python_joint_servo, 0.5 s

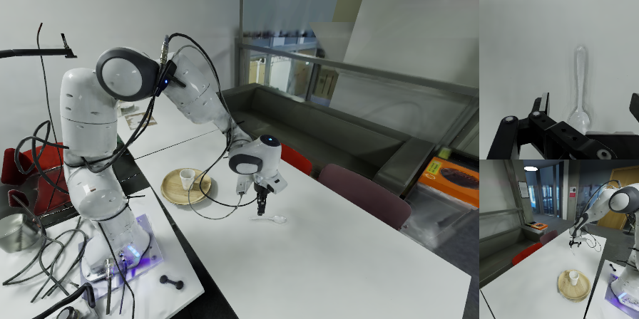R joints 5 19 -25 -130 17 147 8, 497 -184 98, -1 2 -100, 66 75 1, 87. Camera 98 -564 771, 47 63 -61, 81 -59 2
arm.servo_j([0.092, 0.340, -0.434, -2.276, 0.303, 2.565, 0.138])
arm.gripper.move(0.087)

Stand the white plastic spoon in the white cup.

arm.servo_j([0.091, 0.372, -0.431, -2.260, 0.302, 2.597, 0.126])
